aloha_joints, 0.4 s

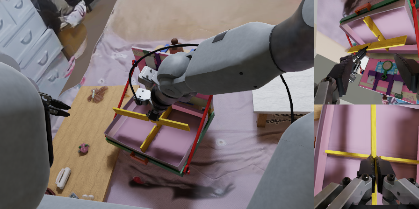R joints -119 -65 77 107 99 -26 -8, 465 58 231, 22 44 -87, 96 -25 13, 6. L joints 59 17 -24 -101 102 -40 -64, 391 284 362, 16 -73 -67, 74 54 -40, 57. Camera 1 -193 860, 61 29 -74, 19 -96 -22
[1.034, 0.291, -0.419, -1.762, 1.773, -0.690, -1.125, 0.56, -2.069, -1.132, 1.339, 1.862, 1.727, -0.453, -0.132, 0.06]

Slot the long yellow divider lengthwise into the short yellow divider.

[1.072, 0.385, -0.376, -1.764, 1.692, -0.606, -1.105, 0.57, -2.059, -1.172, 1.283, 1.773, 1.821, -0.451, -0.206, 0.00]
